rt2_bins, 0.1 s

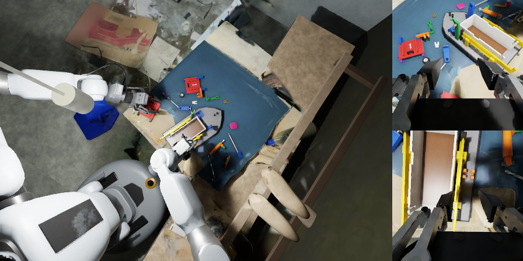R 464 22 80, 33 2 -94, 9 -100 1, 42. L 463 259 140, 55 -53 -65, -70 -71 -2, 59. Camera 463 -40 1087, 8 11 -99, 81 -59 0

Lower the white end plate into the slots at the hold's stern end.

0 121 120 128 126 129 141 91 128 128 128 128 128 128 100
